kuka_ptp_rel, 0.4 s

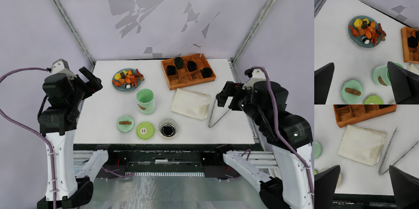R joints 19 47 83 -65 14 17, 196 -263 356, 88 6 -48, 0 -99 -13, 84. L joints 4 50 76 -48 -6 -22, 258 328 368, 91 17 -37, 29 -90 32, 85. Camera -114 13 850, 49 3 -87, 1 -100 -3

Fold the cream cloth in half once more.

R: PTP_REL {A1 7.01, A2 18.91, A3 -7.08, A4 12.94, A5 4.57, A6 11.67}
R: GRIP(75.3)
